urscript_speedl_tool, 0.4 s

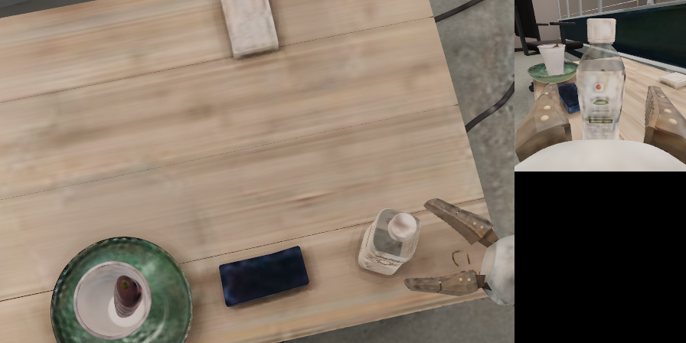R 222 1114 184, -96 -1 28, 28 0 96, 103. Camera 1242, 0 97 25, 100 0 0

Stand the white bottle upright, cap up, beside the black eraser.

speedl(in_tool([0.035, 0.001, -0.040, 0.00, 0.00, 0.00]), a=5)
rq_move(78)
